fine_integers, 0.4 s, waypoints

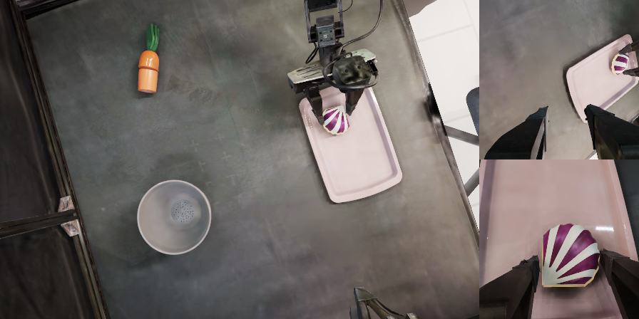R -111 -39 23, -1 78 -63, 100 2 0, 48. L -9 242 208, 5 -57 -82, -27 -80 53, 29. Camera 98 30 745, -1 -5 -100, -96 29 0
-11110,-3910,2254,-16724,-17033,-7990,4797,-873,24234,20816,25251,-3324,1712,2946

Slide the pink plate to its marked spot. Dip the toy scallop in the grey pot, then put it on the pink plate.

-11031,-4301,1389,-16759,-17180,-7976,3724,-842,24190,20803,25262,-3279,1700,2968
